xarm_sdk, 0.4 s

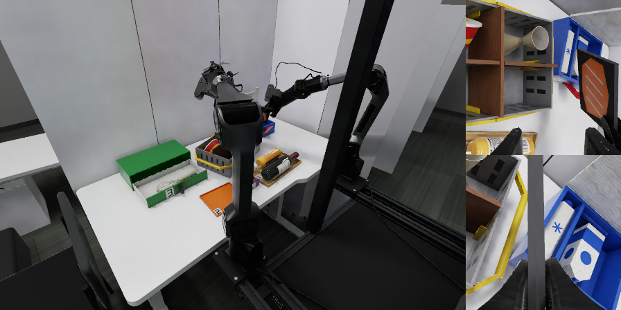R 401 -216 230, 77 8 -63, 46 -75 47, 8. L 369 53 334, 47 -58 -66, 21 -66 72, 34. Camera -306 599 662, 64 -55 -54, -65 -76 0
right.set_servo_cartesian([401.3, -215.9, 230.1, 143.2, -37.8, 56.3])
right.set_gripper_position(67)
left.set_servo_cartesian([369.4, 52.7, 333.7, 132.6, -11.0, 29.0])
left.set_gripper_position(292)

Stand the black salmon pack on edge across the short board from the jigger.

right.set_servo_cartesian([360.7, -175.4, 250.1, 135.0, -45.1, 74.3])
right.set_gripper_position(0)
left.set_servo_cartesian([390.1, -5.7, 322.1, 132.3, 3.9, 29.0])
left.set_gripper_position(300)
